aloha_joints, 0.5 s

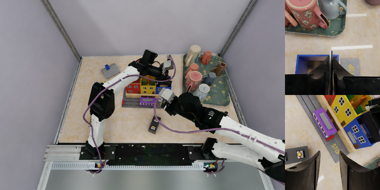R joints 53 54 44 -19 8 -16, 217 -71 201, 62 63 -47, 78 -56 28, 32. L joints -36 123 108 -27 50 32, 376 -111 175, -7 -91 -42, -100 5 4, 5. Camera -110 21 863, 50 3 -87, 0 -100 -3
[-0.634, 2.148, 1.883, -0.466, 0.880, 0.554, 0.05, 0.931, 0.948, 0.770, -0.329, 0.137, -0.282, 0.36]

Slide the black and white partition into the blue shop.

[-0.635, 2.121, 1.843, -0.389, 0.868, 0.556, 0.00, 0.931, 0.948, 0.770, -0.329, 0.137, -0.282, 0.37]
